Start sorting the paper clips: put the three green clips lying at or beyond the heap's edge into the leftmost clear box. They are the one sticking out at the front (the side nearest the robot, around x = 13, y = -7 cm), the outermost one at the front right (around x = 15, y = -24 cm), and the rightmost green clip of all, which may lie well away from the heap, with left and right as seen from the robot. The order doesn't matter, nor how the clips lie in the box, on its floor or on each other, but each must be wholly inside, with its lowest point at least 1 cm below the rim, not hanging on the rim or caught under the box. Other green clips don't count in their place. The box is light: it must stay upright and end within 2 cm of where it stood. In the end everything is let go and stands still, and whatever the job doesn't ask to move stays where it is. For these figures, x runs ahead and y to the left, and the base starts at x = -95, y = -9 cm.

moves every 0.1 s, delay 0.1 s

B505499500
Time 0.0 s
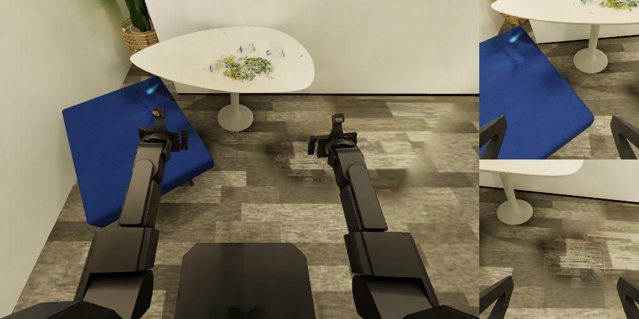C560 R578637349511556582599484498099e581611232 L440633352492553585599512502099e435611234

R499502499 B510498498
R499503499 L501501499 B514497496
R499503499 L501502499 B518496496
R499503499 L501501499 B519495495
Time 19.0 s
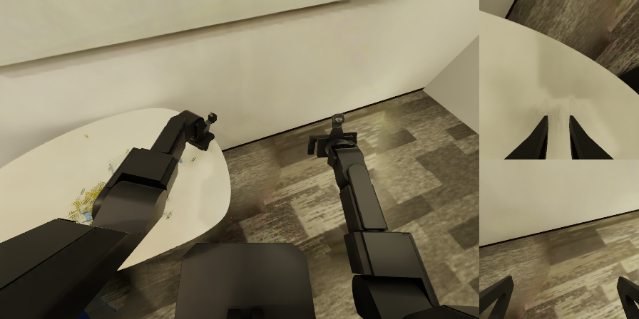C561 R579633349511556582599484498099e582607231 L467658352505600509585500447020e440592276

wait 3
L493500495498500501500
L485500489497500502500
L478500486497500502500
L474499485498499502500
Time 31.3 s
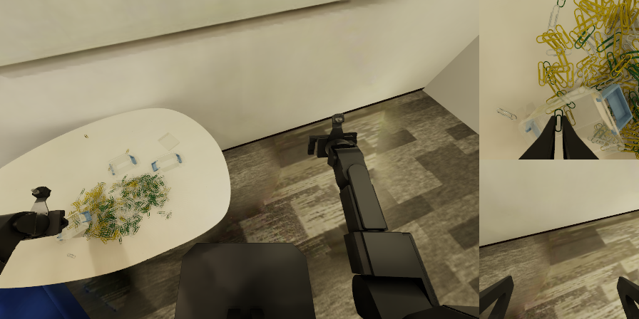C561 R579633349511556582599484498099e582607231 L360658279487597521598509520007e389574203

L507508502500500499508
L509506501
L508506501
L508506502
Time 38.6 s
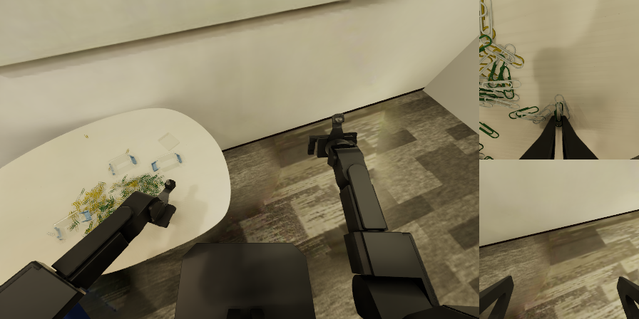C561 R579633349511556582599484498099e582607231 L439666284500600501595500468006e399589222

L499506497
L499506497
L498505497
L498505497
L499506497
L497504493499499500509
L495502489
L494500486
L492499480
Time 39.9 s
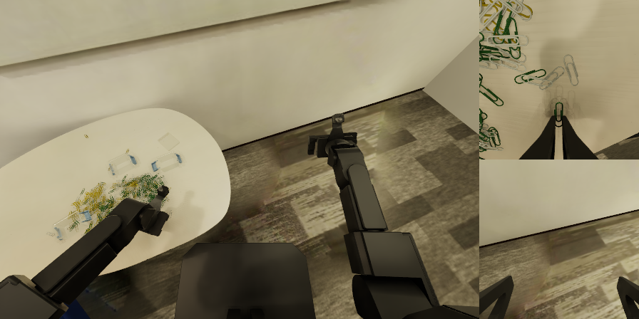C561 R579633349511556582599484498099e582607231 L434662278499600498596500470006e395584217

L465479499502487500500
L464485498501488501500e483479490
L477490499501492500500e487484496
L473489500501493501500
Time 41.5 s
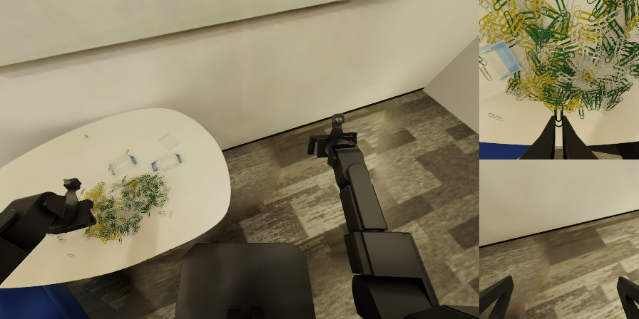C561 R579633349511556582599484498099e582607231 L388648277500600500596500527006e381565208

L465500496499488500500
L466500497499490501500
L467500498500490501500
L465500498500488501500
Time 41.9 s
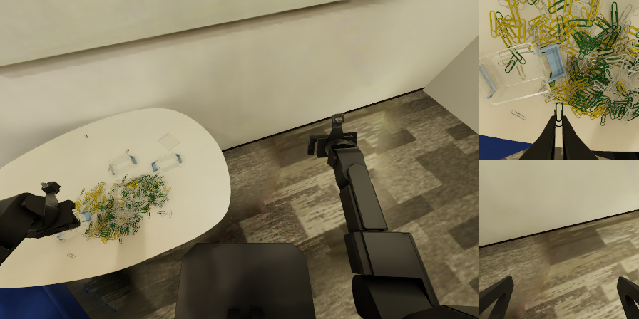C561 R579633349511556582599484498099e582607231 L377648275501600498592500540006e380563208

L468499499500490501500
L473506500500492501500
L477513500500492500500
L486512498500494500500
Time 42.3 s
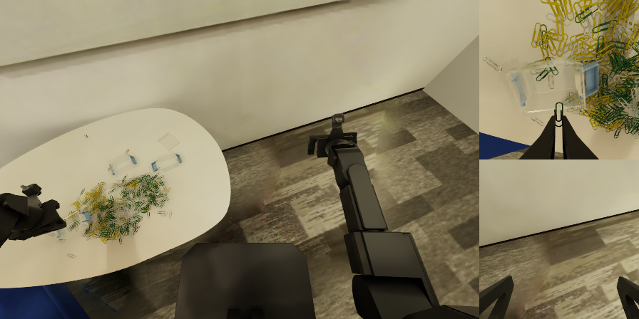C561 R579633349511556582599484498099e582607231 L366649276500600499586501551006e380563209

L495515496499497500500
L504519496
L506517497
L506516496
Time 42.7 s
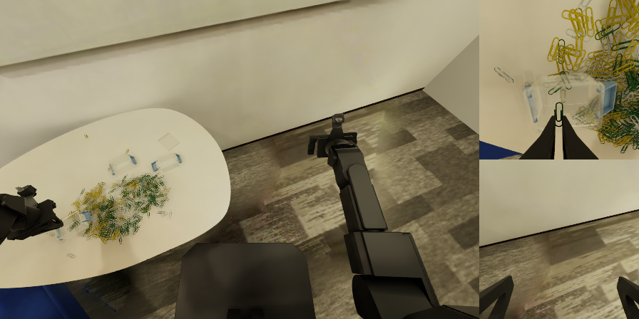C561 R579633349511556582599484498099e582607231 L362652276499600499584501554006e380565212

L504515497
L505515498
L506513497
L506513497
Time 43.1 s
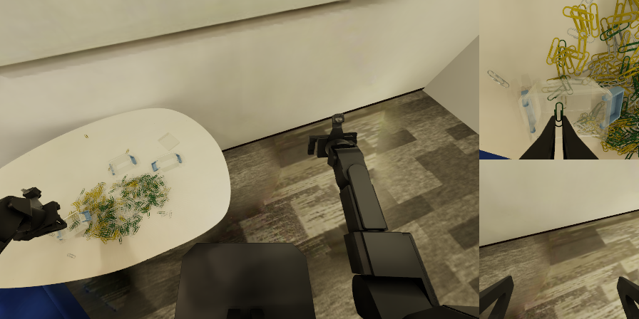C561 R579633349511556582599484498099e582607231 L362656276499600499584501554006e381567213

L506513497
L506514497
L506514497
L506510497500500499514
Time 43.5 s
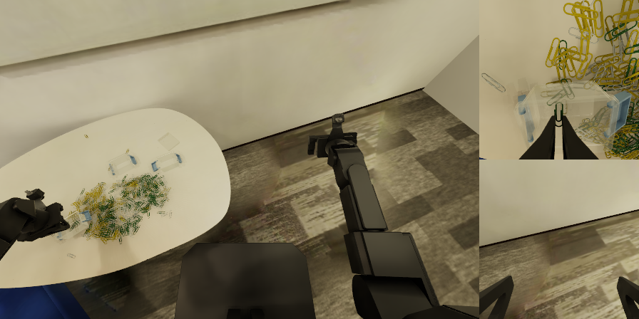C561 R579633349511556582599484498099e582607231 L361659276499600499584501554006e382568214

L506508497500500499508
L506506497
L506506497
L507506497
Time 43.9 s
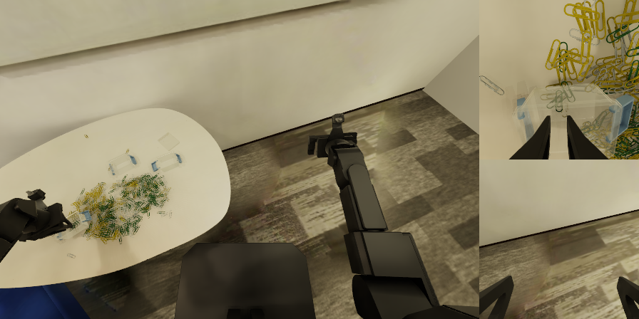C561 R579633349511556582599484498099e582607231 L361659276499600499584501554015e382569214

L507506497
L505505498
L502502499
hold
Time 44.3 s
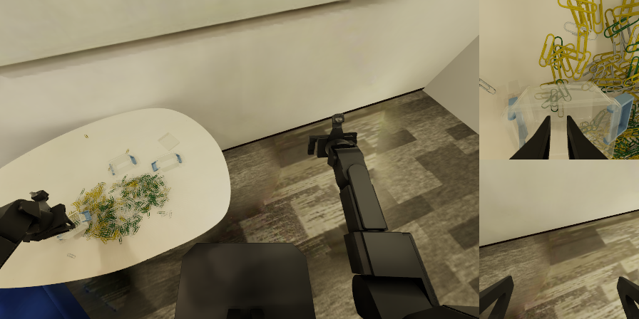C561 R579633349511556582599484498099e582607231 L363661276500600499584501554015e383569214

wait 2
L501491501
L500482501
L500474502
L498468505
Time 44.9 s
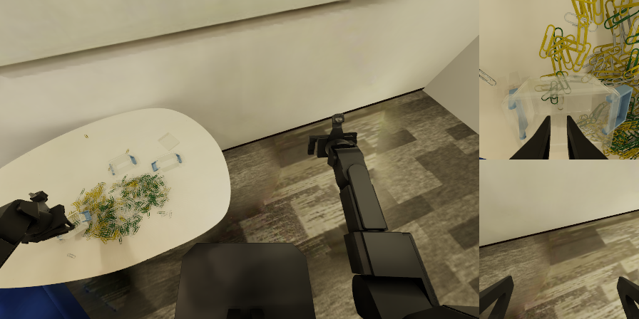C561 R579633349511556582599484498099e582607231 L364659274501600497583501555015e383569212

L508466504502503501505
L523469502502504501505
L537483499502505499500
L540492500502505499500
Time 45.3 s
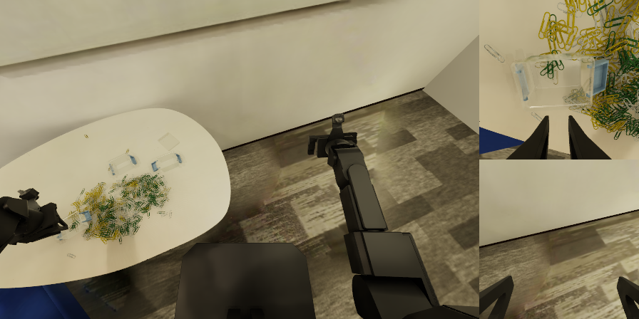C561 R579633349511556582599484498099e582607231 L369649273500600497584502555018e381564207

L538497499502504500500
L543504495502504498500
L545507493501504498500
L542507493500504499500
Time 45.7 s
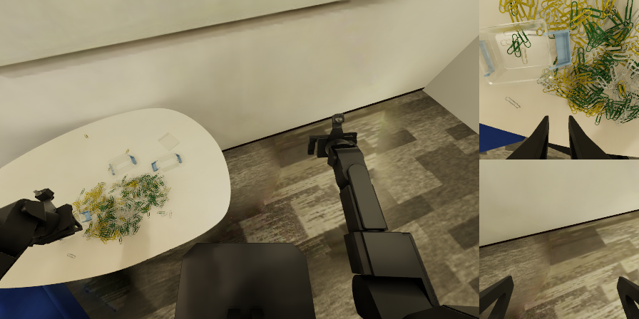C561 R579633349511556582599484498099e582607231 L381648272499600499585502552019e383566203

L542507495501504498500
L539507494501504498500
L536508493500504498500
L527506495500503499500
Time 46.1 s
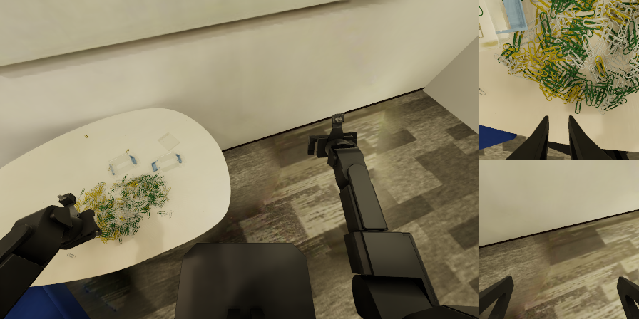C561 R579633349511556582599484498099e582607231 L395652269499600499587501550019e387571201

L519508498
L514510499
L512511498
L509510499500502499500
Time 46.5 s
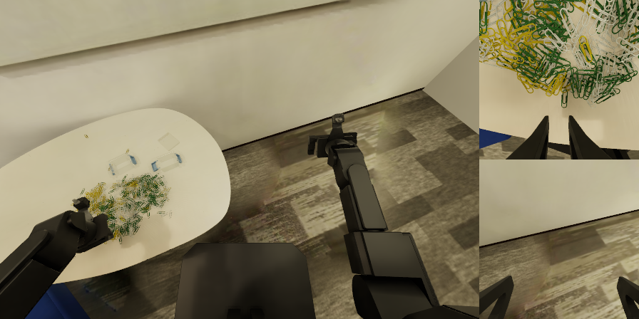C561 R579633349511556582599484498099e582607231 L402655267500600500588501548019e390574200

L506509500
L502509500e506507500
L501509500
L501510499
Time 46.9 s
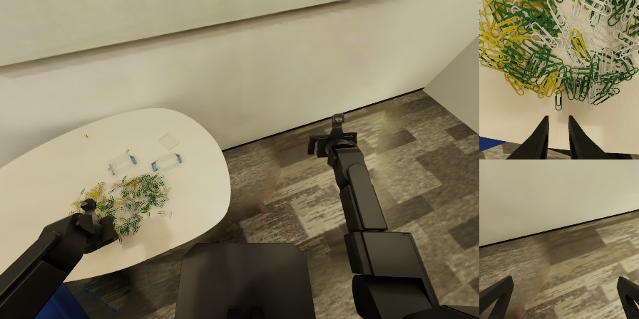C561 R579633349511556582599484498099e582607231 L404658267500600500589500546019e392576200

L498508501
L498505501
L500503501
hold
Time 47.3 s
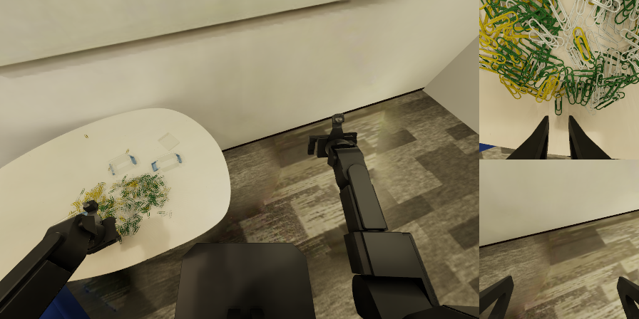C561 R579633349511556582599484498099e582607231 L403660267500600499588500547019e393577200

hold
hold
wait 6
L500506500
L500510500
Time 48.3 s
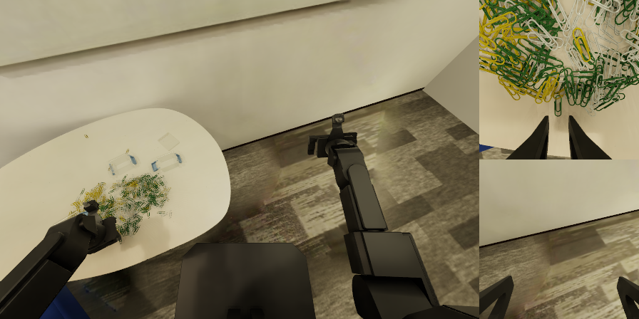C561 R579633349511556582599484498099e582607231 L403661267500600500588500547019e393578200

L500510498
L500508498
L499507499
L499507500
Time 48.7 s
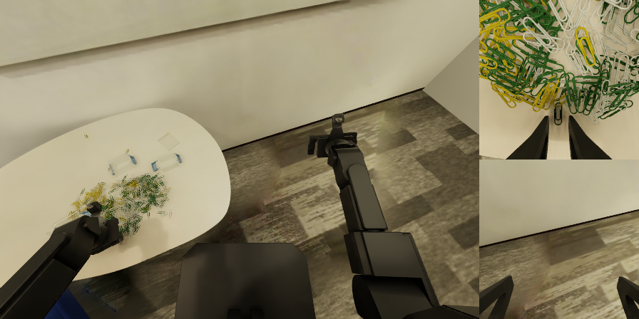C561 R579633349511556582599484498099e582607231 L404664267500600500588500547019e394579200

L500507500
L500508500
L500506500
L500506499499500500495
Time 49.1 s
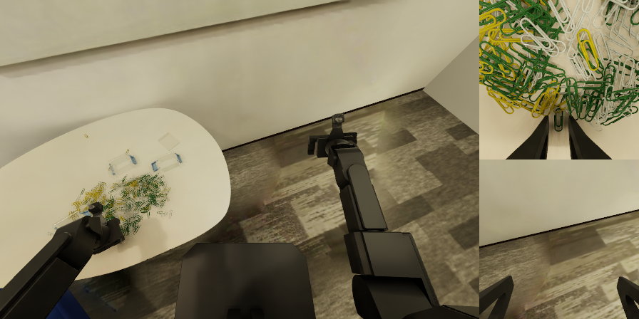C561 R579633349511556582599484498099e582607231 L403666267500600500588500547019e394580201

L500506499499499501495
L499506499500499501493
L499506498500499501494
L499505498500500501495
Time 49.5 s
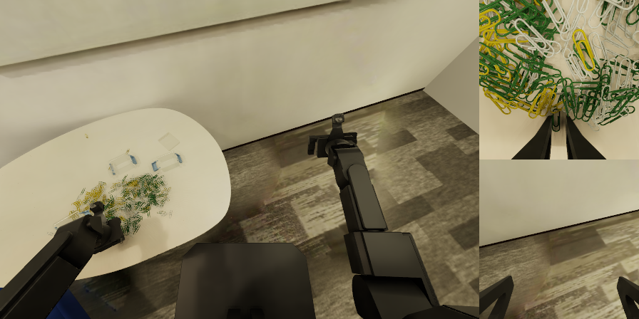C561 R579633349511556582599484498099e582607231 L404666267501600499589500546011e395580202

L497505496500499501495
L497504496500499501495
L496504496499499501495
L496504496500499501495
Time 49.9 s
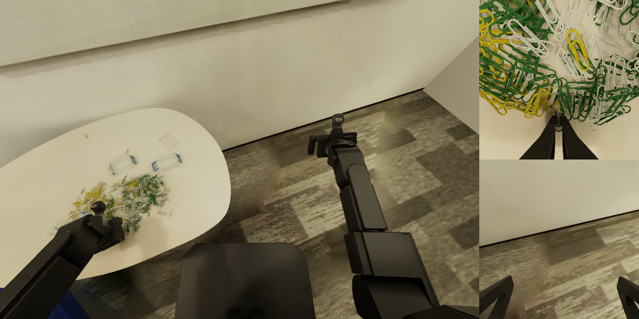C561 R579633349511556582599484498099e582607231 L405666268501600499589499546006e395580202

L496504496500499501495
L496504496500499501506
L496504497
L496504497
L496504497
L496504497
L496504497
L496504496
L496504496
L496504497
L497502496500499501509
L498501494
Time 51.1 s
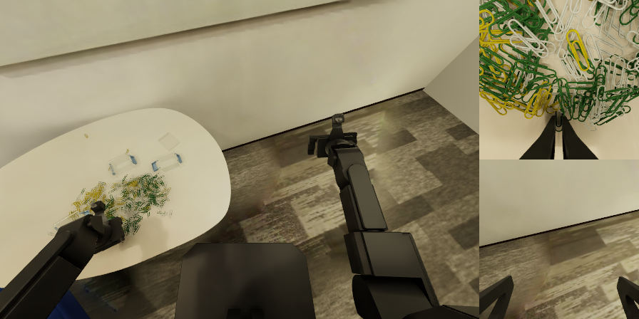C561 R579633349511556582599484498099e582607231 L405666268501600500589499546006e395580201

L499499493
L500497491
L500487491
L498477493
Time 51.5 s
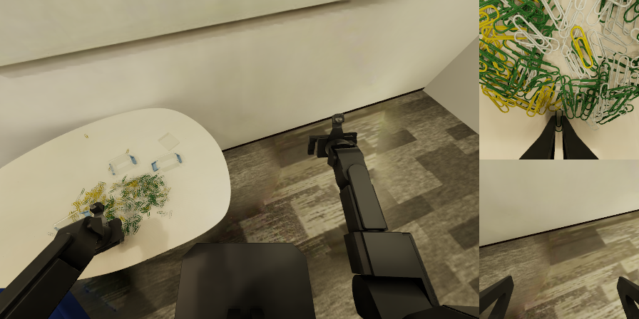C561 R579633349511556582599484498099e582607231 L405665266500600499588500547006e394580200

L485468504501500501500
L471463512
L461468514502499502500
L462475511502499502500
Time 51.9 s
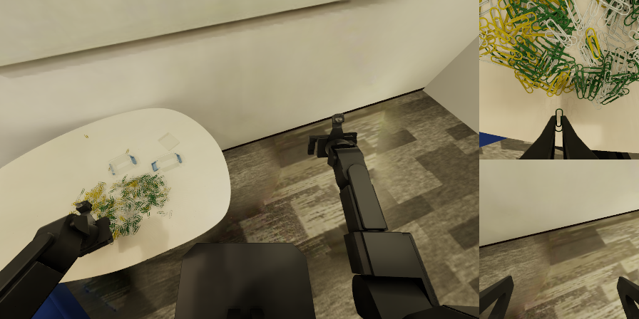C561 R579633349511556582599484498099e582607231 L399656266500600498587500549007e391575199

L472485505
L468488503499498502500
L464488504499497501500
L465488506500498502500
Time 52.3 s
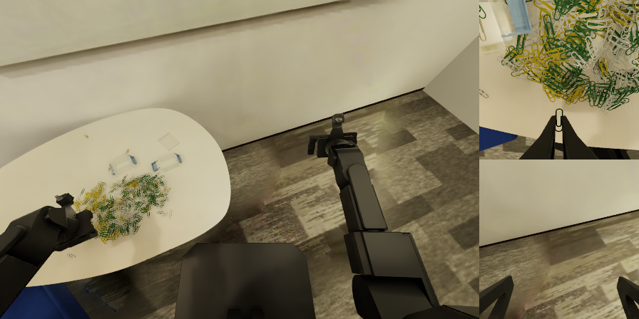C561 R579633349511556582599484498099e582607231 L390651269501600500587499550007e387570200

L463490507500498502500
L463493508499498501500
L464493508500497502500
L462493510500497502500
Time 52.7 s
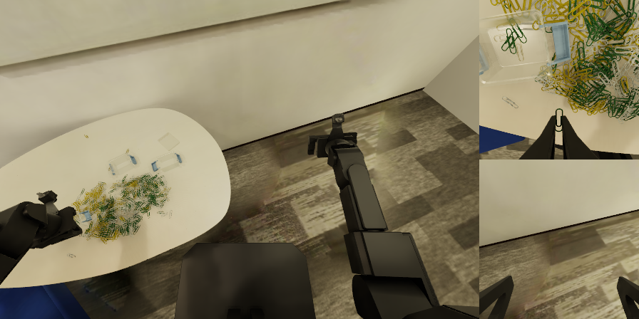C561 R579633349511556582599484498099e582607231 L379649271500600499586500551007e384567203

L461496510500497502500
L465495508500497503500
L471502505
L476510505
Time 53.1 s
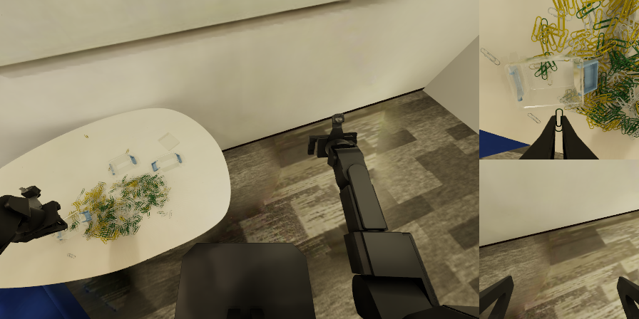C561 R579633349511556582599484498099e582607231 L368649275499600499585501553007e381565207

L481507503499497500500
L489508499
L495511499
L497508500
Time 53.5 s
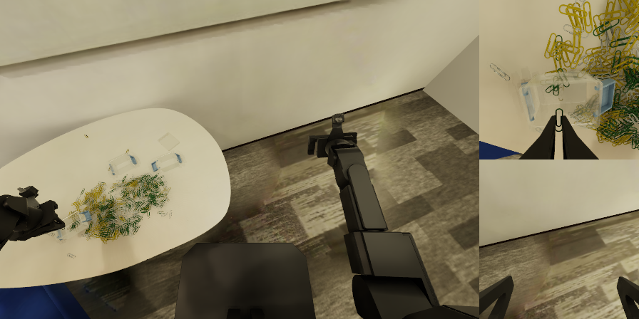C561 R579633349511556582599484498099e582607231 L362653276499600499584501554007e381566211

L499509499
L500511499
L500511498
L500507499
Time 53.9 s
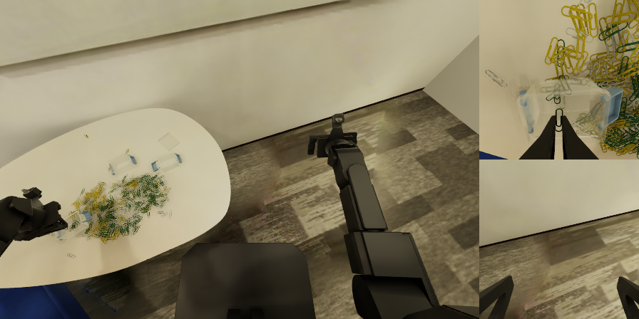C561 R579633349511556582599484498099e582607231 L362656276499600499584501555007e382568212

L499506499
L499507500
L500508499
L500508499
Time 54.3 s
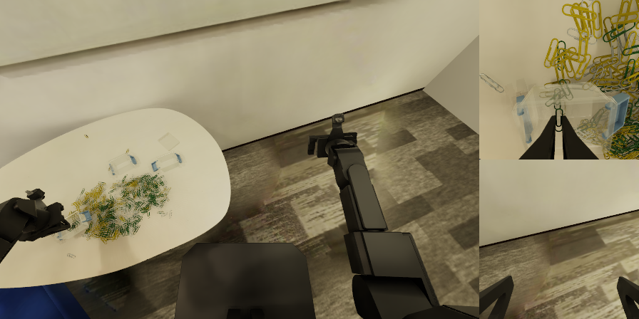C561 R579633349511556582599484498099e582607231 L362659276499600499584501555007e383569213

L500505499500500500514
L499502500500500501508
hold
hold
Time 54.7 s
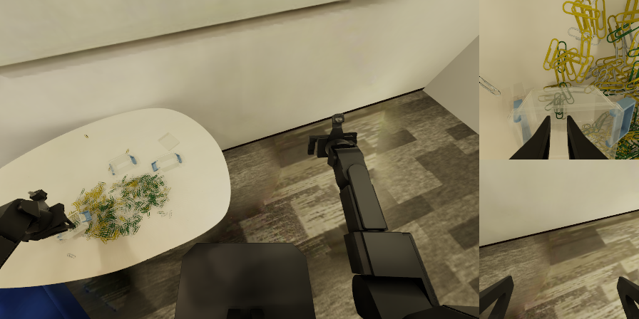C561 R579633349511556582599484498099e582607231 L362660276499600499584502555016e383570214

hold
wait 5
L500491500
L500482500
L500473503
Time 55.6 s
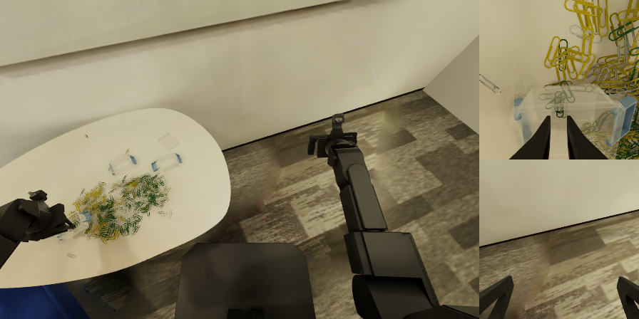C561 R579633349511556582599484498099e582607231 L363660276499600498583502555015e383569213

L496467504
L495462502
L498461498
L502465493
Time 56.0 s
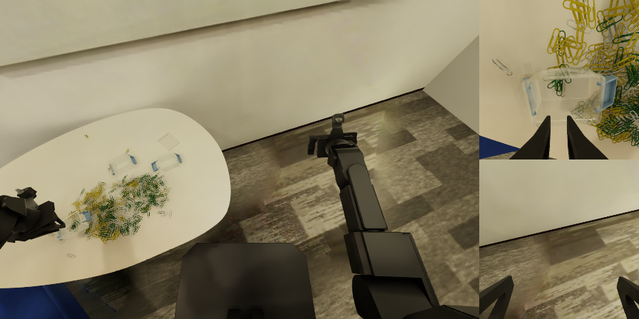C561 R579633349511556582599484498099e582607231 L363650274499600498583502556015e381565209

L504467493
L502477498
L500487503
L498492505
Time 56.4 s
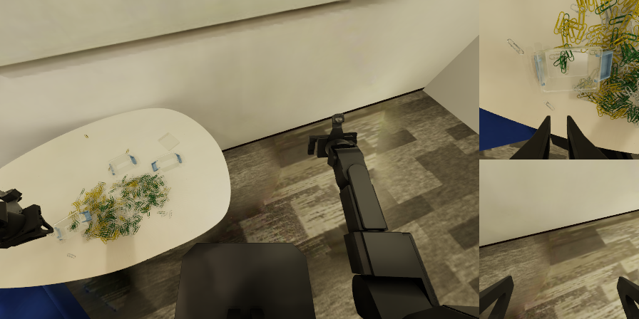C561 R579633349511556582599484498099e582607231 L364642270499600498583502555015e379559203

L498492506
L498492505
L498494504
L499498502
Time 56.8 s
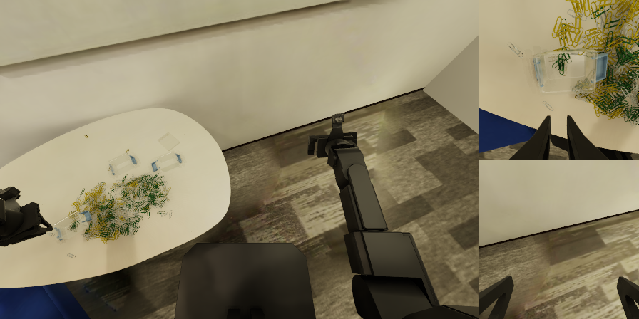C561 R579633349511556582599484498099e582607231 L364641271498600499584502555015e379559203

hold
hold
hold
hold
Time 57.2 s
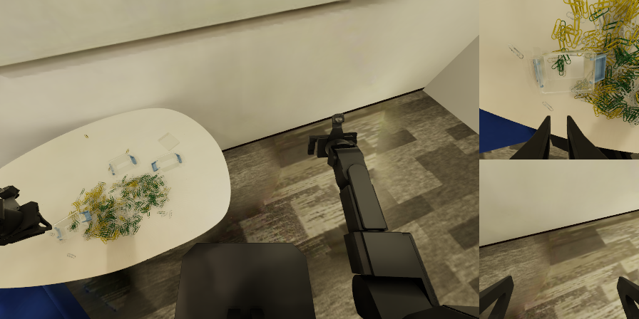C561 R579633349511556582599484498099e582607231 L364640272498600499584502555015e379558203

hold
hold
hold
hold
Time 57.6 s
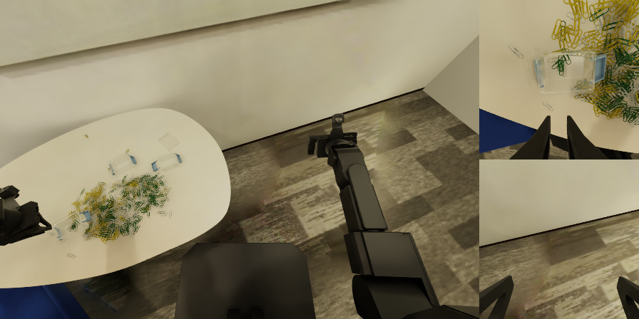C561 R579633349511556582599484498099e582607231 L364640272498600499584502555015e379558203

hold
hold
hold
hold
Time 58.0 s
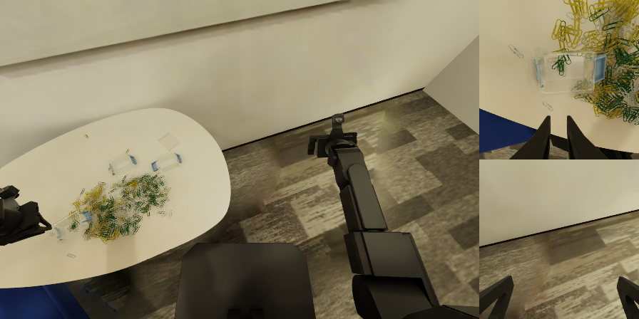C561 R579633349511556582599484498099e582607231 L364640272498600499584502555015e379558203

done
